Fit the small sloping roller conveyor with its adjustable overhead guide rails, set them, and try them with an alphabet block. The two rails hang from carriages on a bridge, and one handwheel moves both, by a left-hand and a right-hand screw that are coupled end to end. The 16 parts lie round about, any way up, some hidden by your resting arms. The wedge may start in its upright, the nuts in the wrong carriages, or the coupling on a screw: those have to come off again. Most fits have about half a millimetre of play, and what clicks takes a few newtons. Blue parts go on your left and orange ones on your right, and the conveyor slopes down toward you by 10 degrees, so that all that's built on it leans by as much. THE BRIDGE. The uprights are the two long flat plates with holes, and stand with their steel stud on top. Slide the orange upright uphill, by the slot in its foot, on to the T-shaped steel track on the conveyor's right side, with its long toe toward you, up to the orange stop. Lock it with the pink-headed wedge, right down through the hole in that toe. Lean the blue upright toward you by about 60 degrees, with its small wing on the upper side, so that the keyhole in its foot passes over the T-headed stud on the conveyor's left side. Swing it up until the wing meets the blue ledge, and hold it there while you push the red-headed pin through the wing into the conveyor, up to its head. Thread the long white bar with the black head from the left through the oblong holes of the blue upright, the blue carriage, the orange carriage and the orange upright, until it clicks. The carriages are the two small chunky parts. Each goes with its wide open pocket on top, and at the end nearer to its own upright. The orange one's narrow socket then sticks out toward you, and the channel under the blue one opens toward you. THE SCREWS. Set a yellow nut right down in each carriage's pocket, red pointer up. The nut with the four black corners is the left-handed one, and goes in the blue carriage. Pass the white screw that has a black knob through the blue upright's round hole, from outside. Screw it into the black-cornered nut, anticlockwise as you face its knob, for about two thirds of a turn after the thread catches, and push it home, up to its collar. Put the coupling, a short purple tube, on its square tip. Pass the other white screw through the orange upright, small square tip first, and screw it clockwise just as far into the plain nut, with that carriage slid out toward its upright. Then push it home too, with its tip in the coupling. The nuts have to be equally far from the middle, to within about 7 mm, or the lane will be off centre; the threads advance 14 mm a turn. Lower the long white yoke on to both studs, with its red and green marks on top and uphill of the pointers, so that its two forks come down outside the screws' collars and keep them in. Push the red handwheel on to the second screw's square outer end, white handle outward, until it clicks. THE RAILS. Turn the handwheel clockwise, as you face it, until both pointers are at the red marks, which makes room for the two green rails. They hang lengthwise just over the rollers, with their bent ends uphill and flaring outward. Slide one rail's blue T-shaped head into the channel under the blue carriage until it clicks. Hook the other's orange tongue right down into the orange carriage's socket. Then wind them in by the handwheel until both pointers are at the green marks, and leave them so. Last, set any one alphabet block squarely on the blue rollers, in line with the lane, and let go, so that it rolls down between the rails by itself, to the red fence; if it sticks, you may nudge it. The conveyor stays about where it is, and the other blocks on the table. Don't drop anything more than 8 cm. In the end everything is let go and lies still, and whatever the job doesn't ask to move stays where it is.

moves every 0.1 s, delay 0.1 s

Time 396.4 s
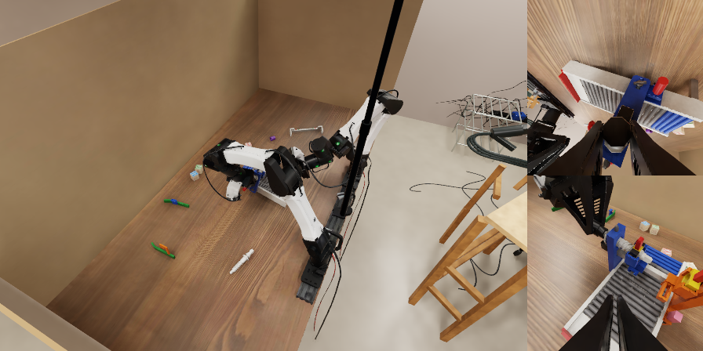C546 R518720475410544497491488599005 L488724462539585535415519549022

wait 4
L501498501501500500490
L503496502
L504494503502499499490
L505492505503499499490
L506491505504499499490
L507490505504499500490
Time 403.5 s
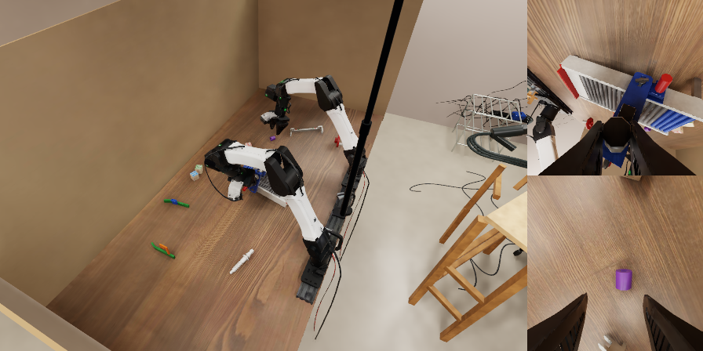C546 R513744572479597486446501584053 L490724463539584537414520547022

R496510506
R497511505
R498510504
R499508503
R499506502
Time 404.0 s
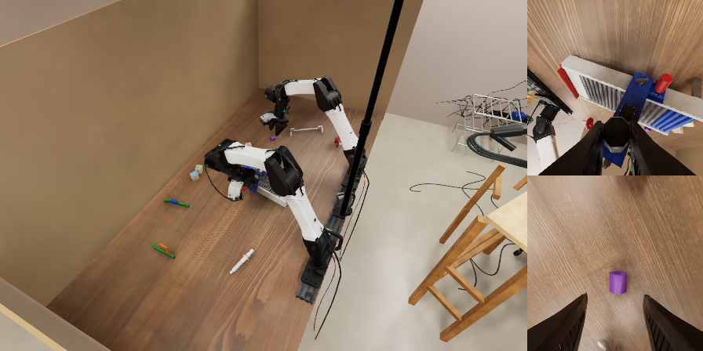C546 R512746573479597487446500584053 L490724463539584537414520547022

R499505502
R499506502
R499504502
R499501502
R499499502
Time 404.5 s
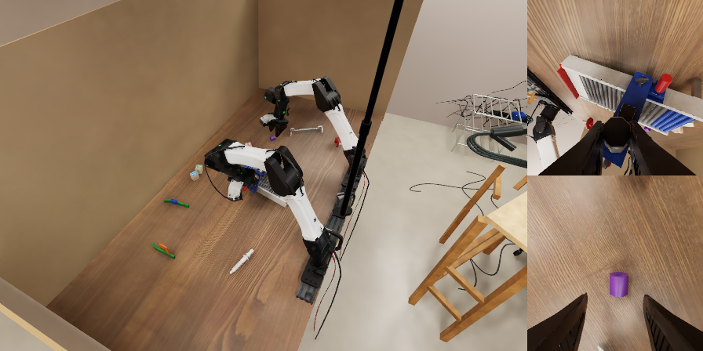C546 R512748573480597486446501584053 L490724463539584537414520547022

R499499502
hold
hold
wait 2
R501511496499501499500
R501520492498501498500
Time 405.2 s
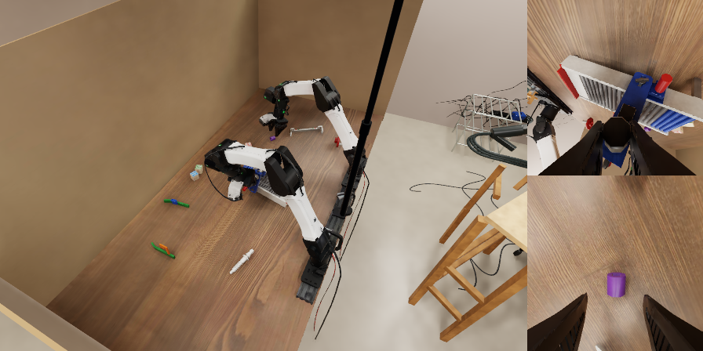C546 R511748575478597488446498584053 L490724463539584537414520547022

R504522490497501496500
R506525486496501495500
R503524487497501496500
R503518487497501497500
R502518485497501497500
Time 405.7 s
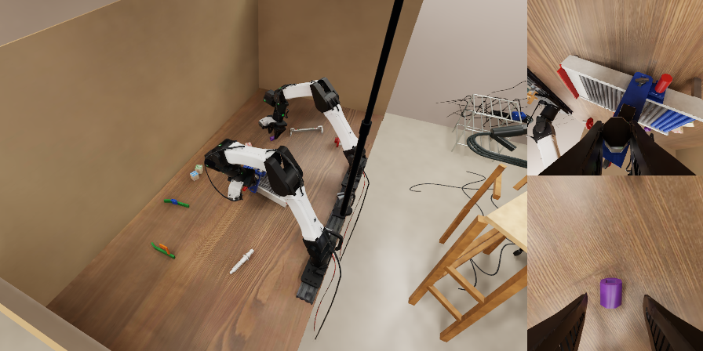C546 R510754574478597488447499585053 L490724463539584537414520547022

R501518485497500497500
R502517485497500496500
R502510492498500498500
R502503500500501499500
R503502500500501499481
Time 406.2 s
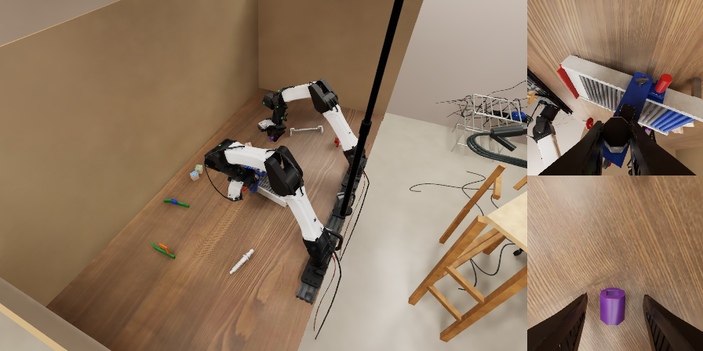C546 R509756574478597488446499584048 L490724463539584537414520547022

R502502499499501499481
R501502498499500499491
R501502498
R501501498
R501500498
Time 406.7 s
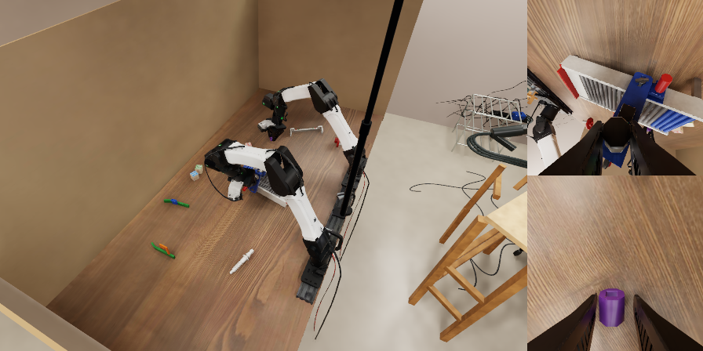C546 R510757574479597487446499584035 L490724463539584537414520547022

R501500498500500500494
R500500498500500500494
R501500498
R501500498
R501500498
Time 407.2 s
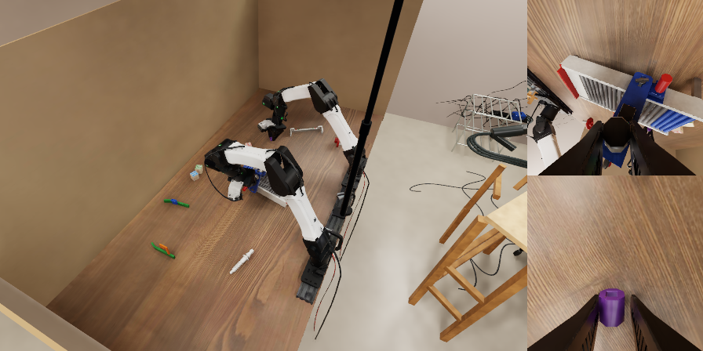C546 R510757574479597487446499584030 L490724463539584537414520547022

R501500498
R501500499500500500471
R502500499500500500471
R502500499500500500480
R501500498500500500480
R501500498500500500480
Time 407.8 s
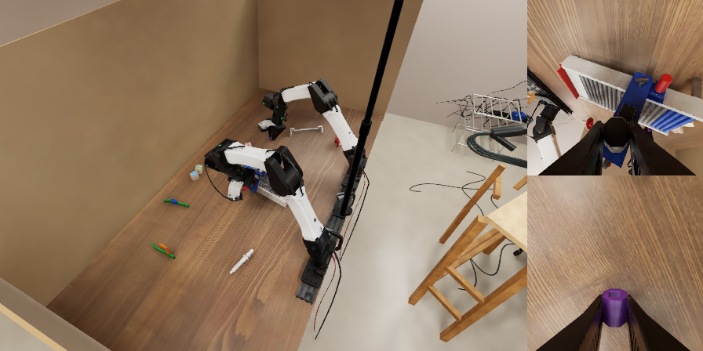C546 R510757574479597487446499584021 L490724463539584537414520547022

hold
hold
hold
hold
hold
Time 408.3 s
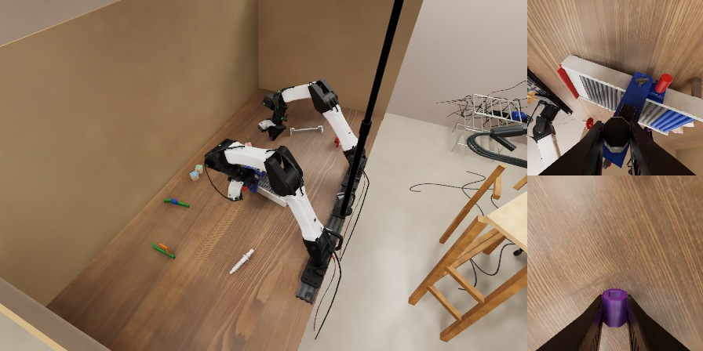C546 R510757573479597487446499584021 L490725463539584537414520547022

hold
R499485498 L502502499501501501490
R497470497501499501490 L504505497501502503490
R493464499503499503490 L505506496501502503490
R482454497506498506490 L504507497501502505490
R476447491507497507490 L503507497502502508490
R472444484507497507490 L503508497502502510490
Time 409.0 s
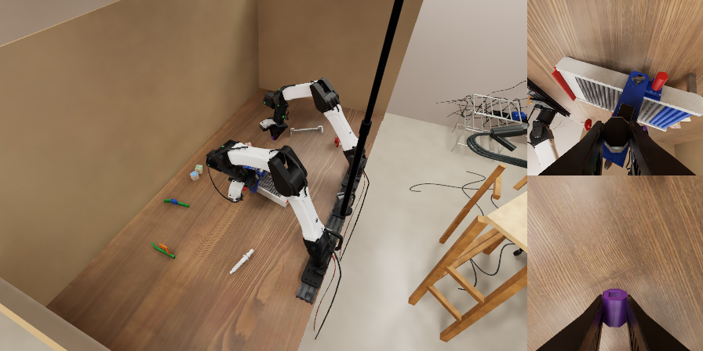C546 R510749568482597485445503583021 L489725463531585543412508548022

R476455489506498506490 L504508496500502507490
R479457489506498506490 L505508496500502507490
R481456486506498505490 L504509497501502510490
R480451482507496505490 L505509497501502511490
R477447478507495507490 L505509497501501511490
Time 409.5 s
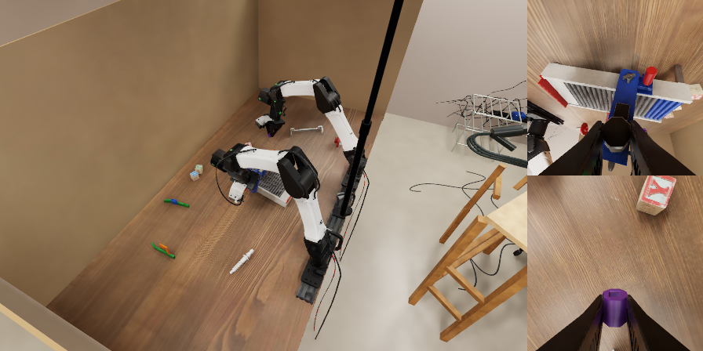C546 R506739560483598486441501581021 L489725463519585549413492548022

R478446477507496508490 L505510497501501511490
R481449477507496508490 L506510497502501510490
R482451475507496507490 L506510498501501508490
R483452473506496507490 L506510498500500507490
R484453472506496507490 L506510498500500506490
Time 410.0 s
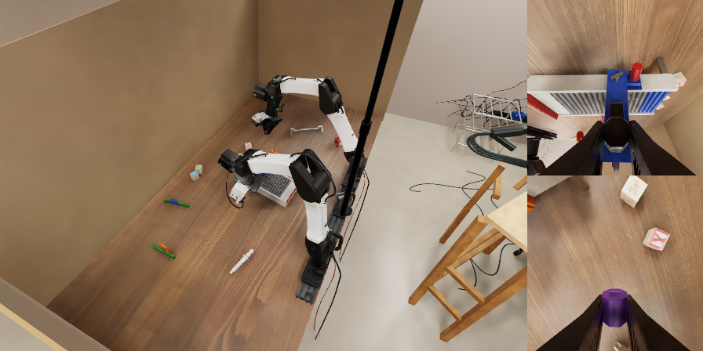C546 R501726547481598488435497576021 L488725464505582556416473546022

R486455470506496508490 L503507498500501504490
R487456468506495508490 L501503499500501501490
R489457467505495508490 L498500500500501501490
R490463464505495508490
R492469462505495508490
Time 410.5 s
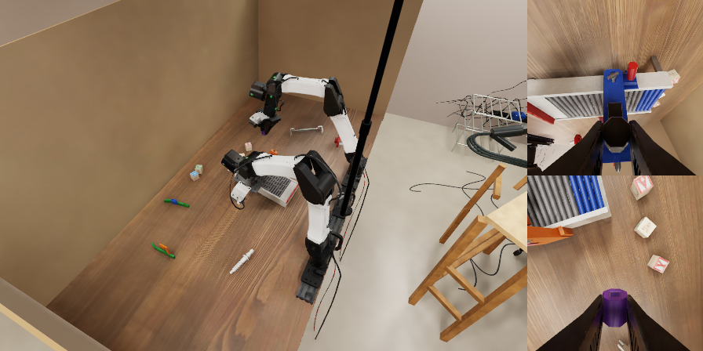C546 R498714531478597491428491569021 L488725464501582558416469545022

R496474462504495506490
R500481461504495505490
R501486461504495506490
R501487461503495506490
R503489460503495507490
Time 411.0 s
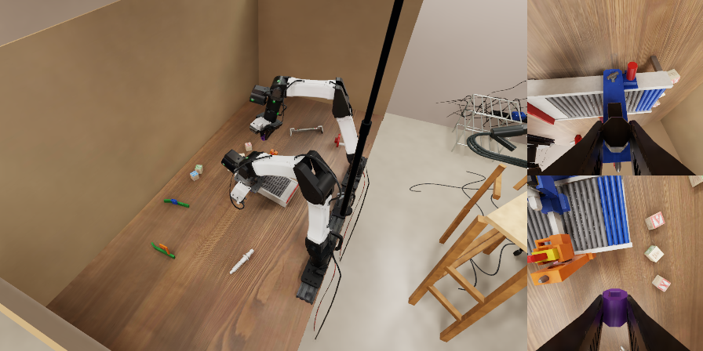C546 R500711513475597491422485561021 L488725464501581558417469546022

R505491460503494507490
R507494462502494506490
R508498463502494506490
R508502464502494507490
R508504471502495506490
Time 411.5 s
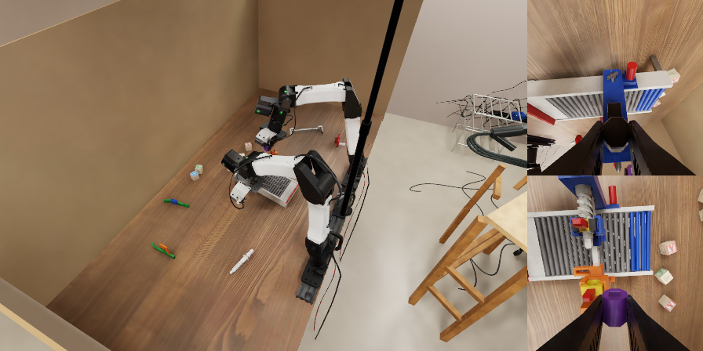C546 R504714497471595490417480552021 L488725464501581558417468546022

R507503479501496505490
R503503489501498504490
R501503492501499503490
R497504495
R496505496501500503490
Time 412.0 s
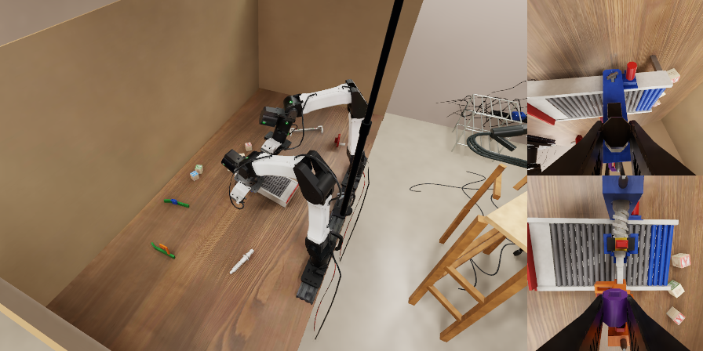C546 R506719493471595490415479549021 L488725464501581558417468547022

R494505499501500503490
R494505500
R494504500
R494505501
R494502501
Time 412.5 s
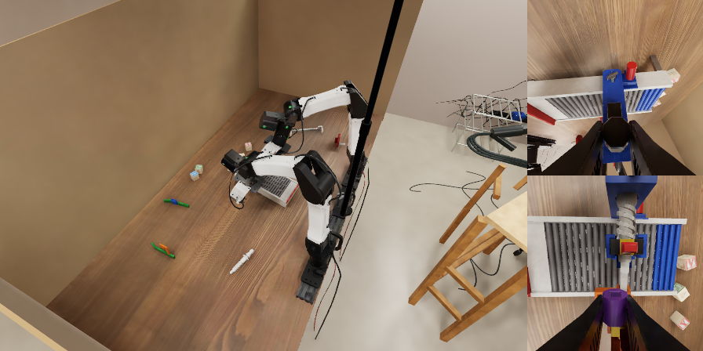C546 R506723493470595490416478549021 L488725464501581558417468547022

R493502501
R491503501500500503490
R489504501500500503490
R491504501
R493503501
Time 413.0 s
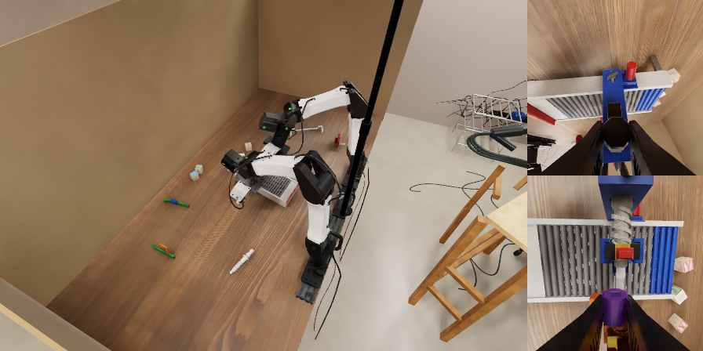C546 R504723493467594490416476549021 L488725464501581558417468547022

R493503500
R494503500
R494502500
R494502500
R495501500
R495498500
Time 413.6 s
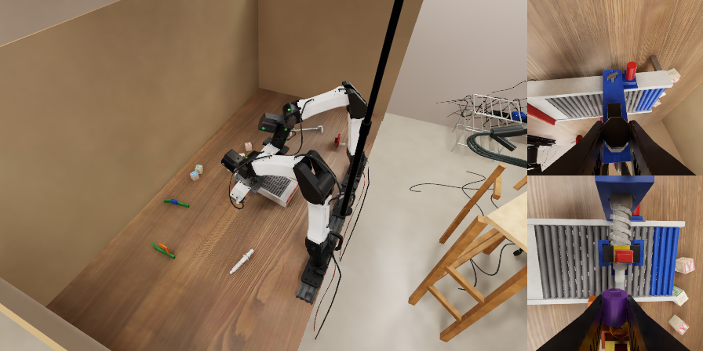C546 R504725493468594490416477549021 L488725464501581558417468547022

R496497500
R496496500
R496495500
R497496500
R497496500
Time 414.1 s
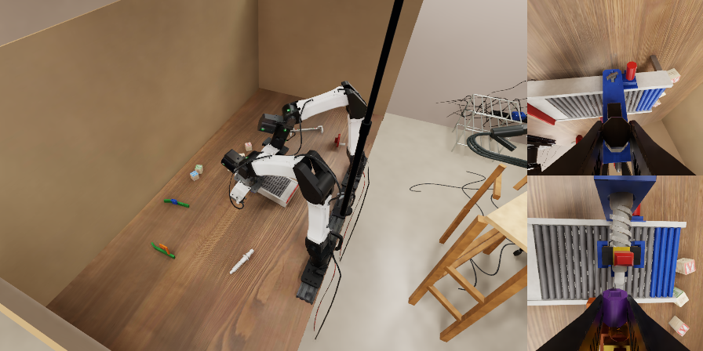C546 R503725493468594490416476549021 L488725464501581558417468547022

R498497500
R499498500
hold
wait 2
R499500497500500501490
R498500494500500502490
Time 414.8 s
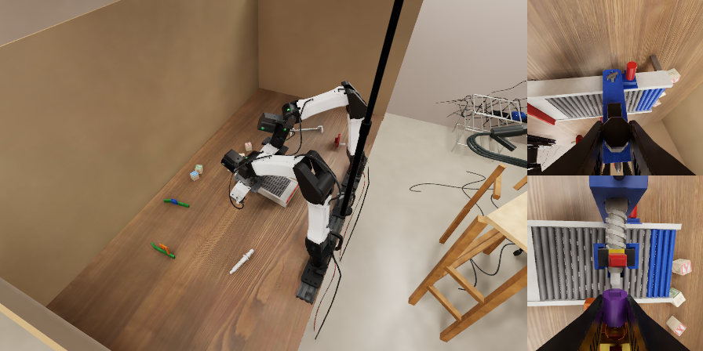C546 R502724492467594490416475549021 L488725464502581558417468547022

R498500493
R501502496
R502502496
R502502497
R502502497
R502502497
R502502497
R502502497
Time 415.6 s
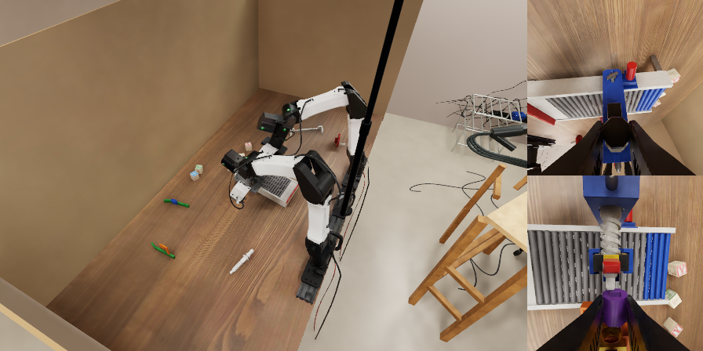C546 R501724492465593490417474549021 L488725464502581558417468547022

R502502499
R502502500
R502502500
R502502500
R502502500
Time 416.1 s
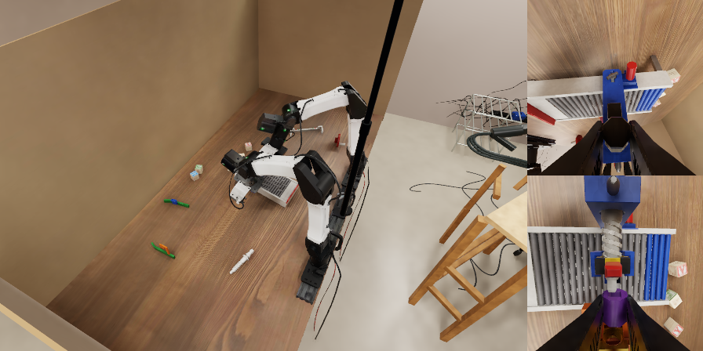C546 R501724491465593491417474549021 L488725464502581558417468547022

R502502500
R502502500
R502502500
R502501500
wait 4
R499500498
R499500497
R497500496499500501490
R496499496
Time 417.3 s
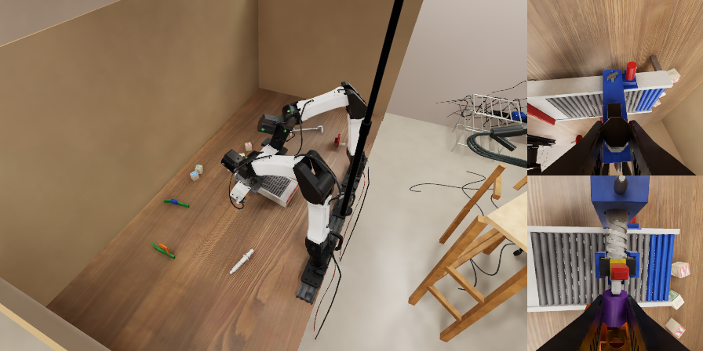C546 R501724490465593490417474549021 L488725464502581558417468547022

R495498495
R495497494499500501490
R493495494
R492495494
R492495494
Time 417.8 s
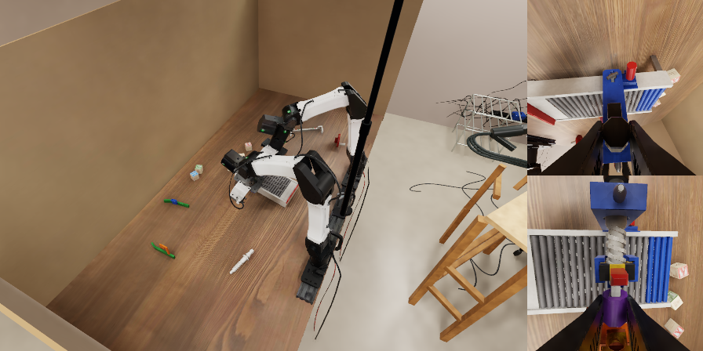C546 R501724490465593491417473549021 L488725464502581558417468547022

R493495494
R494495495
R494495495
R495495496
R496495498
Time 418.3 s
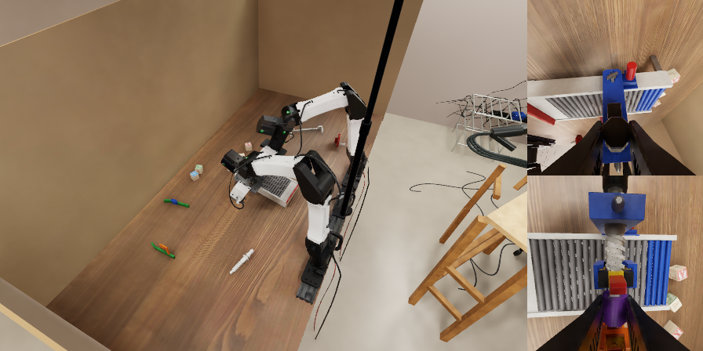C546 R500724489465593491417473549021 L488725464501581558417469546022

R497496498
R497496499
R498496499
R498496499
R498496499
R498496499
R498497499
R498497499
R499497499
R499497499
R499497499
R499497499
R499497500
R499497500
R500500499
R501503498499499499490
R502506497
R503508496499499498490
R504511496499499497490
R505513496499499496490
